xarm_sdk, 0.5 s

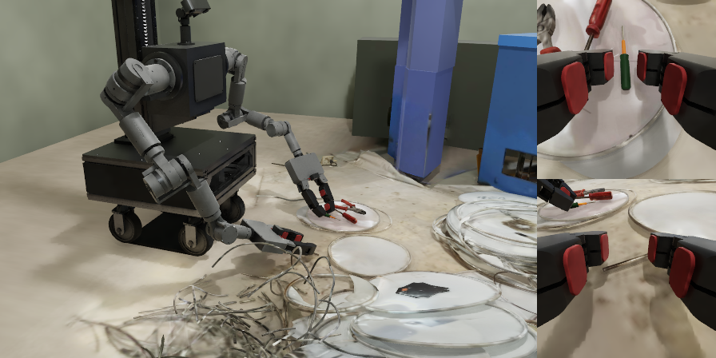R 483 20 36, 53 74 -41, 78 -62 -12, 71. L 491 347 38, 55 -29 -78, -49 -87 -2, 45. Camera 941 -1677 952, -32 88 -34, 94 34 0
right.set_servo_cartesian([483.4, 20.4, 36.2, -164.2, -64.9, 37.3])
right.set_gripper_position(572)
left.set_servo_cartesian([490.6, 347.2, 38.3, -178.3, -38.3, -30.6])
left.set_gripper_position(357)

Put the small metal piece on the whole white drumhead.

right.set_servo_cartesian([483.3, 20.5, 36.2, -164.3, -64.9, 37.4])
right.set_gripper_position(596)
left.set_servo_cartesian([488.7, 346.2, 61.8, -178.4, -38.2, -30.6])
left.set_gripper_position(368)
